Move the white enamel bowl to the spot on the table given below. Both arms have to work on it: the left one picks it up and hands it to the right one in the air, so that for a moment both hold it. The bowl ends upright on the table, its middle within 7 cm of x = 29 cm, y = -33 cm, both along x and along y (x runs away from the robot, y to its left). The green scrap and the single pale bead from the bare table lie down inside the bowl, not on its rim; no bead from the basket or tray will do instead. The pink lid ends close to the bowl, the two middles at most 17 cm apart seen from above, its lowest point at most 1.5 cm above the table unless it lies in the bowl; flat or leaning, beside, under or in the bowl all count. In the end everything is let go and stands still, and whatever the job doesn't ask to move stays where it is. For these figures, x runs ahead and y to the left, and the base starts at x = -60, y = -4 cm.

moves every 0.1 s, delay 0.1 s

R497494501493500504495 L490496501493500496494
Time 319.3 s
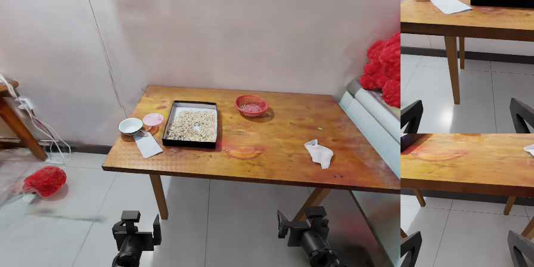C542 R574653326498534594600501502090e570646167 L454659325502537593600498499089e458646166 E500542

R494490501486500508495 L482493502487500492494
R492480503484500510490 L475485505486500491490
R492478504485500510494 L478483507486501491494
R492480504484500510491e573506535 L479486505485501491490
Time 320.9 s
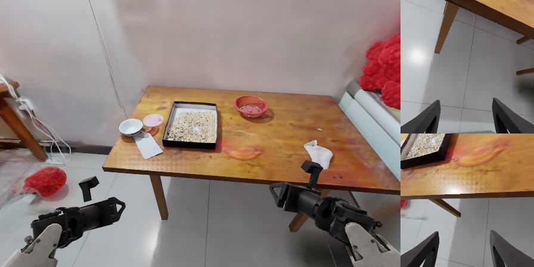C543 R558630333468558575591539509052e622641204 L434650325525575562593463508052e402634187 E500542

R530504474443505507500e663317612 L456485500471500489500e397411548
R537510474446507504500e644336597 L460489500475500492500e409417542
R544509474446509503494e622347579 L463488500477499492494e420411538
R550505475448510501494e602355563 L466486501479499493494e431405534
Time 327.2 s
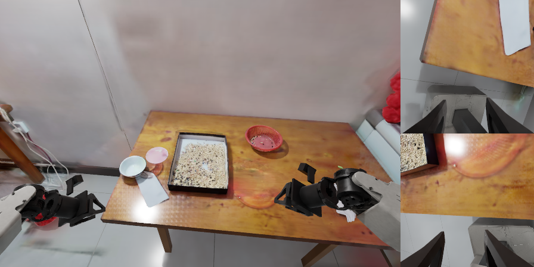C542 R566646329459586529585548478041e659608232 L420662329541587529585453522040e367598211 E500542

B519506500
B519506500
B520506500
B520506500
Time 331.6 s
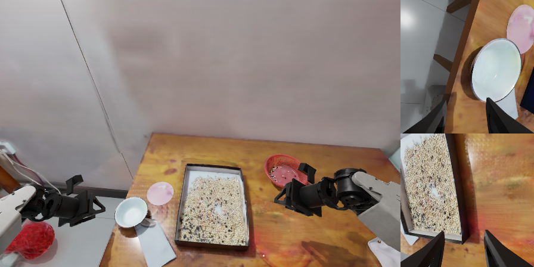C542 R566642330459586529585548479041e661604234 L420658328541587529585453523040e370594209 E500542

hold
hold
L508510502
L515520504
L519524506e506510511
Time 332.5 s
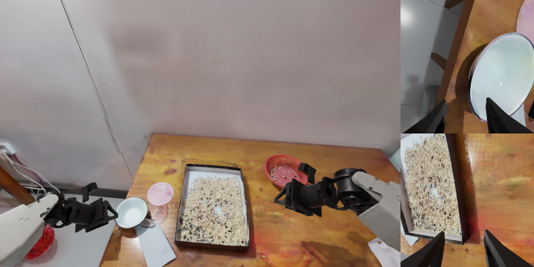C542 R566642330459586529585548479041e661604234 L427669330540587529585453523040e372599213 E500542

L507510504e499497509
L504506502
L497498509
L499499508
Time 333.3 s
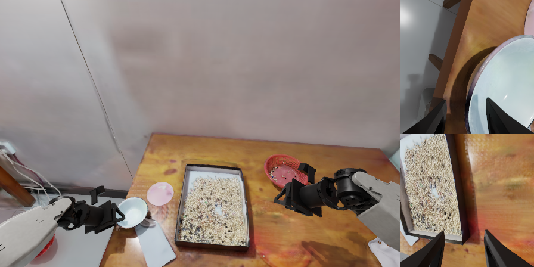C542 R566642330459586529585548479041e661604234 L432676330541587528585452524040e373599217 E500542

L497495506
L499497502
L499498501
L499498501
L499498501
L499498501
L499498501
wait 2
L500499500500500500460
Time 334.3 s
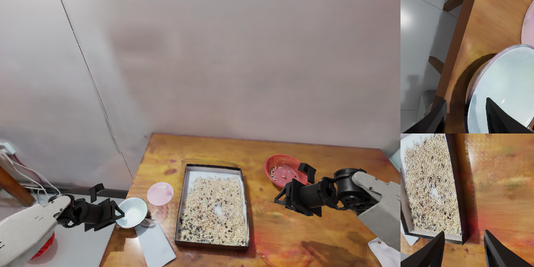C542 R566642330459586529585548479041e661604234 L431675332541586530585452524040e373599218 E500542

L500499501500500500460
L500499501500500500474
L500499500500500500494
hold
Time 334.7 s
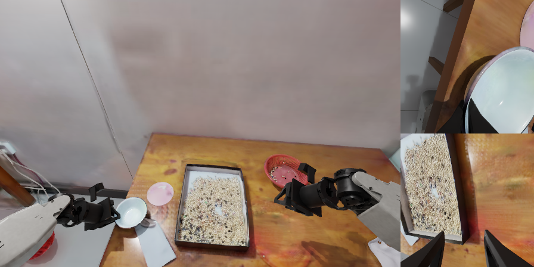C542 R566642330459586529585548479041e661604234 L431675333541586530584452524004e372599218 E500542

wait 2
L501483499
L501466499
L511459501
L520463502
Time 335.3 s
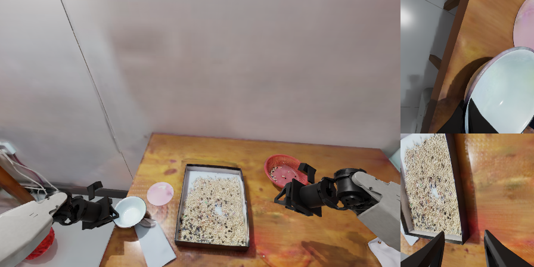C542 R566642330459586529585548479041e661604234 L431668332540587529585453524004e371596218 E500542

L533476500
L542485498
L543492500
L544492501
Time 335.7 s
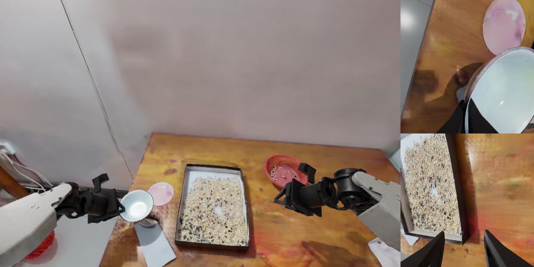C542 R566642330459586529585548479041e661604234 L441661332538588530586455524004e371596220 E500542

L543492502e511515515
L543492501e511513516
L540489503
L539488505
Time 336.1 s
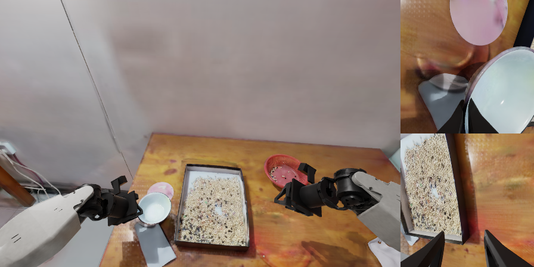C542 R566642330459586529585548479041e661604234 L455661331538588529586454524004e376603225 E500542

L543491502
L544493500
L543493500e514512520
L542491502e513508523
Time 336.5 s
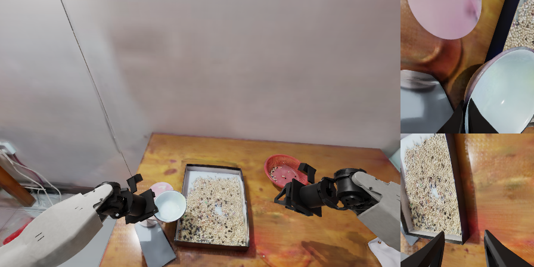C542 R566642330459586529585548479041e661604234 L469660331539587529585454525004e382611230 E500542

L538488504
L537487506
L543491502
L544494498e509495533
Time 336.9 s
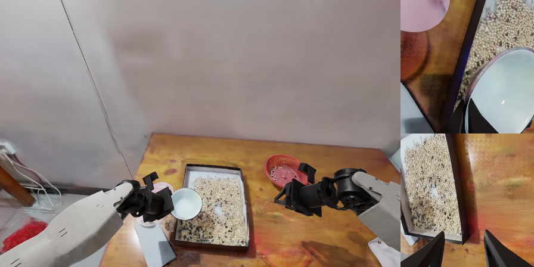C542 R566642330459586529585548479041e661604234 L483658332539587530585454525004e387615237 E500542

L541491501e505487538
L538485508e506485541
L539483510e510486543
L543486506e514488543
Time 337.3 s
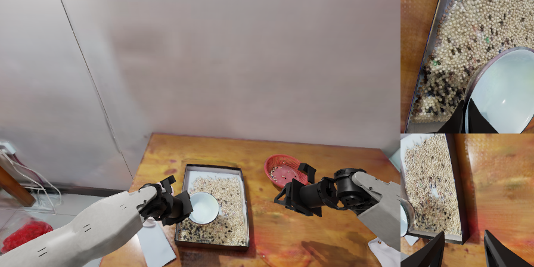C542 R566642330459586529585548479041e661604234 L496659331539588529585454525004e390613248 E500542

L547488504e518490543
L546488505e520490542
L544487507
L543486506
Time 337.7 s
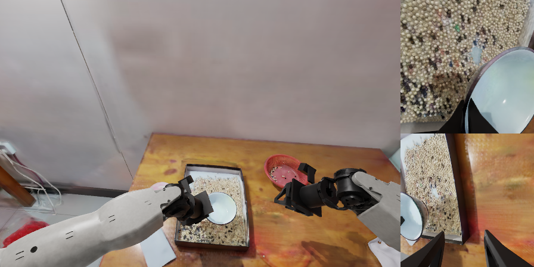C542 R566642330459586529585548479041e661604234 L511658330539587529585454524004e395610261 E500542

L542488504e524490537
L541491501
L537489504
L532489505
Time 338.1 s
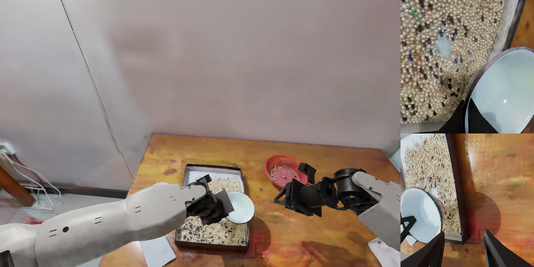C542 R566642330459586529585548479041e661604234 L525657331539587529585453524004e403608273 E500542

L527492503
L516495501
L514495500
L513496499
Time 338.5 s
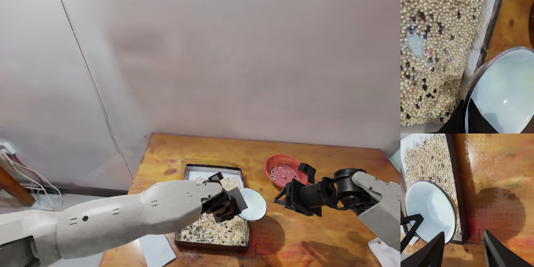C542 R566642330459586529585548479041e661604234 L534655331540587530585453524004e410607280 E500542

L513495501
L513495500
L512495500
L510496500
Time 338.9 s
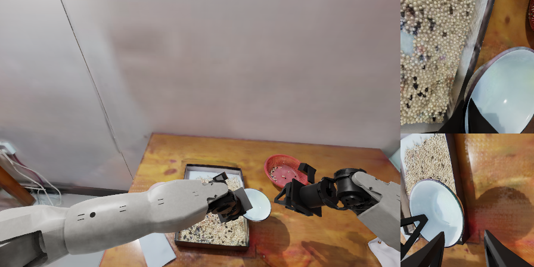C542 R566642330459586529585548479041e661604234 L537655331540587530585453524004e412606283 E500542

L510496500
L510496500
L507497500
L505497499
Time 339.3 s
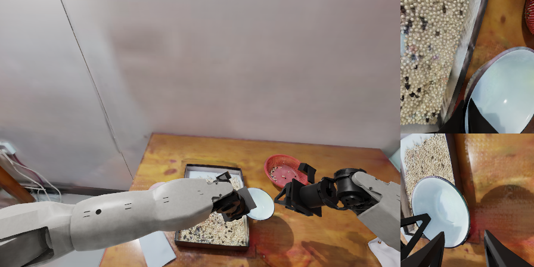C542 R566642330459586529585548479041e661604234 L540655332540587530585453523004e414606284 E500542

L503497499
L502497500
L502497500
L502497500
L502497500
L502498500
L501498500
hold
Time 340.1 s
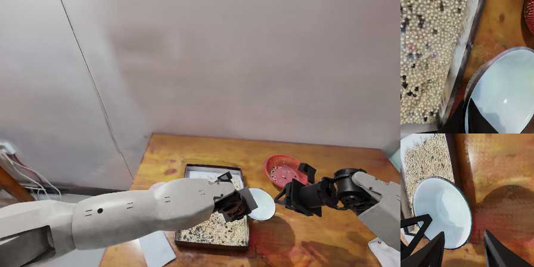C542 R566642330459586529585548479041e660604234 L541654331540587530585453524004e415605285 E500542

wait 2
R497509499
R496518498
R494521496e502495502
R494518497e504491506
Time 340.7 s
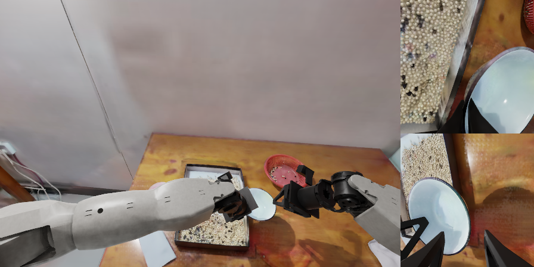C542 R565647330458586529585548479041e660605234 L541654331540587530585453524004e415605285 E500542

R500509504
R504502511503502498500
R500504504
R496506501e502494506
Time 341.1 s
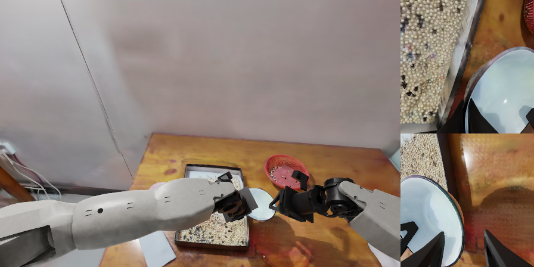C542 R564651330459587529586547479041e660604235 L541654331540587530585453524004e415605285 E500542

R495507501e502493508
R499503505
R502499510
R501501505
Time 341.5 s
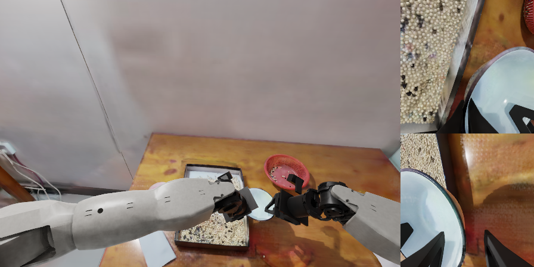C542 R562655330459587528586547479041e660604237 L541654331540587530585453524004e415605285 E500542

R500501502500500501460
R499499500500500501460e502495503
R500499500500500500474e502495503
R502499500500500499494
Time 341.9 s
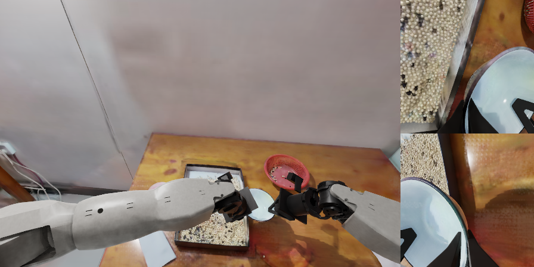C542 R561655331458586529585549479006e660604237 L541655331540587529585453524004e415605285 E500542

R503499500500500499495 L500498501
R502500499499499499495 L500498501
L500498501
R502499500
hold
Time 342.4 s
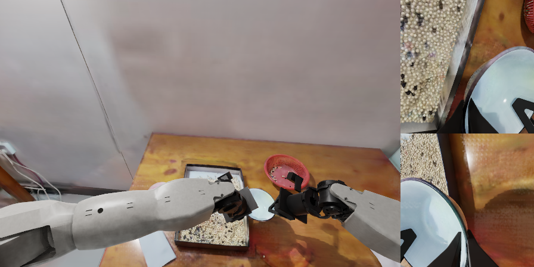C542 R562655331458586529585548479006e660603238 L541654331541587529584452524004e415605285 E500542

hold
hold
L500499500500500501528
L500499500500500501528
L500498501500500500522
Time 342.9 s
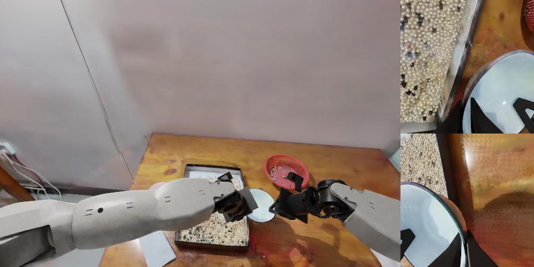C542 R562655331459587528586547479006e660603238 L541654331540587529585453524018e415605285 E500542

R497496502
R497496502 L501502497
R498497502 L500502498
R498498502
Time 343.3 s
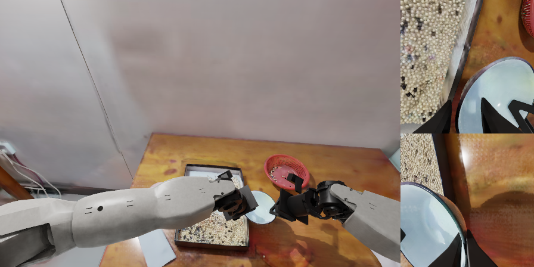C542 R563656330459587528586547479005e660603238 L541653332540586530585452523030e414604286 E500542

R499498501 L498495497
R499498500 L495490495
L491480492
L485472492
R513501499 L476481502498502504500
R526503497e511466489 L471494511498504506500
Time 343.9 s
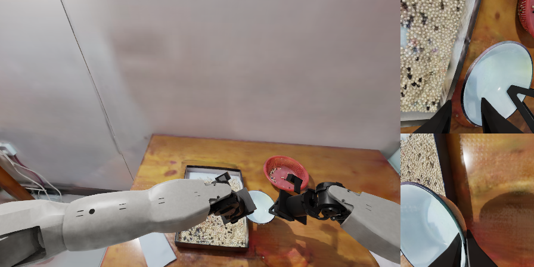C542 R561663325459586529585548479005e658608230 L537656323541586529585452522030e410608279 E500542

R538507497e516467487 L467504518498504508495
R545509499 L465508518498504508495
R542510500 L466508518497504508493
R540510496 L467506518497504508500
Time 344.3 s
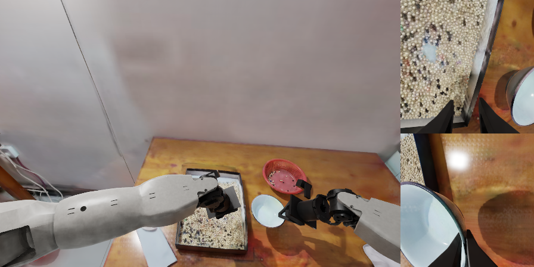C542 R577669334459586529585548478005e664599234 L526661338534591524591461516024e407602286 E500542

R539510496 L467507517498504507495
R540508496e510485485 L467505518498505507500e488488499
R541509497e510490485 L466505519499505507495e488491500
R538513495 L466507519499504507500e489492501
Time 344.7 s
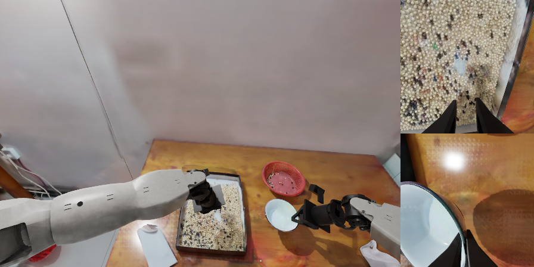C542 R585672329458586530585549478005e663595225 L512667338528594519594469511019e400600281 E500542

R538518491 L466509518499504507495e490493502
R540515494 L467510518498505508500
R541513496 L466511517498505508494
R541512497 L467508519499505507500e494492505
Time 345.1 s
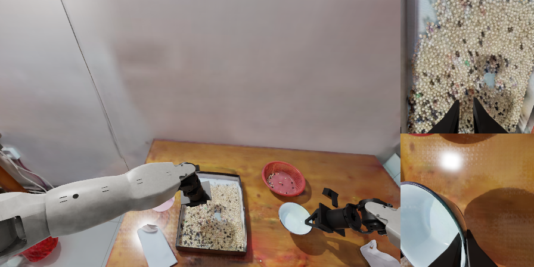C542 R598677327458586529584549478005e666590222 L500671343520597515598479505013e398596282 E500542

R540512497e507492493 L468506520499504507500
R540512497e506493493 L466509520499504507500
R539514495 L467510519499505507500
R539515493 L467510518499505507500
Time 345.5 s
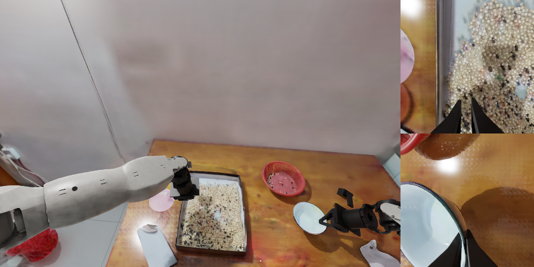C542 R612679329458586530585549478005e667586220 L489675350513599512599487499010e397593283 E500542

R538513495 L469509517499504507495
R533511495 L474508515499504506495
R527509496 L480506512499503504500
R515508497 L486508509500502503500
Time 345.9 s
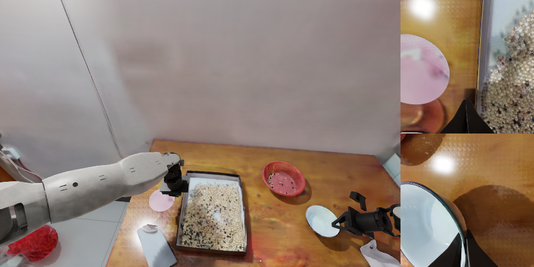C542 R624683328459586530585548478005e668583219 L478679356505599509600496494000e397592283 E500542

R507508497 L491510506
R502508497 L494510503499502502500
R501507496 L496509502
R500508496 L497509501
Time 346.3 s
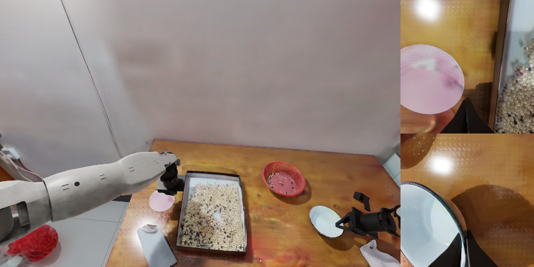C542 R627684328460586530585548478005e668583219 L474682358502600509600498492000e397592284 E500542

R501507497 L497508501500501501500
R501506498 L497506499
R500508497 L500505498
R500509497e502501503 L501502499
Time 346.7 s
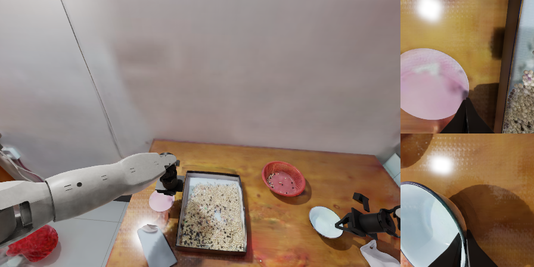C542 R627685328460586530585547478005e668584219 L473683359501600509600499492000e398592284 E500542

R500509497e502501503 L501502499
R502506500 L500502499
R504502502 L500502499
R503503500 L500502499
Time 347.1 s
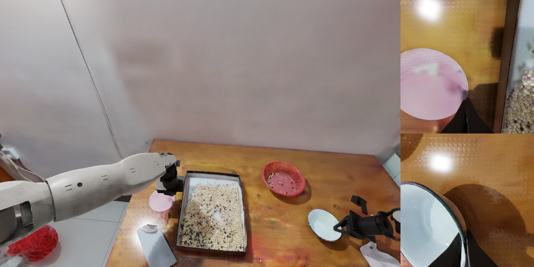C542 R626687326459587528585547478005e668584220 L473684359501600509600499492000e398592284 E500542

R501503499
R501503499
R501503499
R500502499
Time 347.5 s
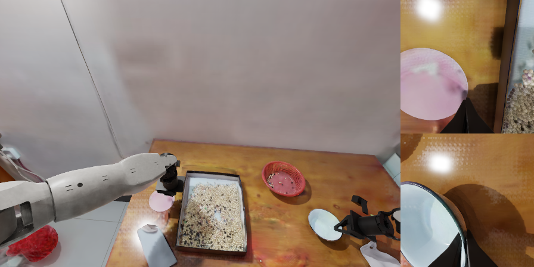C542 R627687327459587529585547478005e668584220 L473684359501600509600499491000e398592284 E500542

hold
hold
R500501500500500500523 L498513500
R500501500500500500523 L497524501
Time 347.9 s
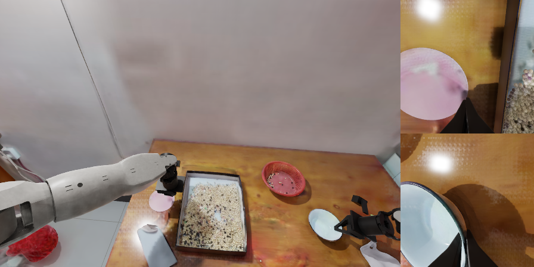C542 R627687327459587529585547478007e668584220 L473684359502600509600499491000e398593284 E500542

R503496498500500500519 L497525499
R505491496 L499519496
R510484493 L501509500
R513479492 L501505503
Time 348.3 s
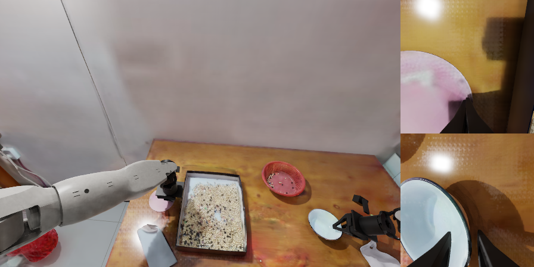C542 R628685326459586529585548478027e669581219 L472693358501600508600500491000e400596284 E500542

R503475493499501498500 L500504503
R490474493498501496500 L500504503
R474482491497500496500 L500505502
R466492489497500495500 L500506502
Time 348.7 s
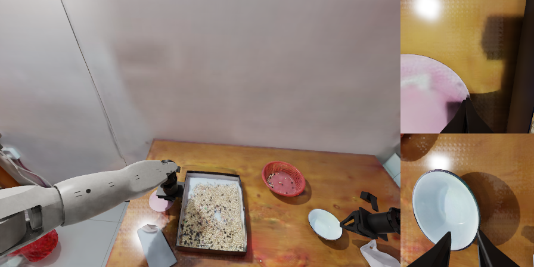C542 R626676324462588528586545476027e671573218 L472693358501600508600499490000e401596284 E500542

R464499489497500495500 L500506502
R461501488496500496500 L499505502
R461502489496500497500 L499505501
R461500490497500497500 L498506501
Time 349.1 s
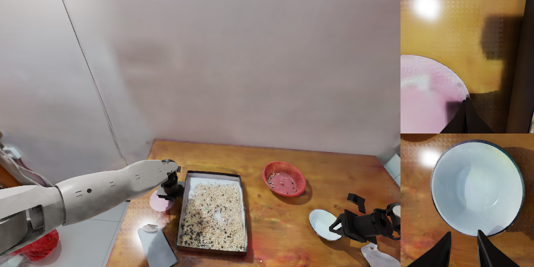C542 R614675319469592523589536474027e671575219 L473693359502600508599499490000e401596284 E500542

R462500490497500496500 L498505501
R462501490496500496500 L498505501
R461501491496500496500 L498506501
R460500491496500497500 L498505501
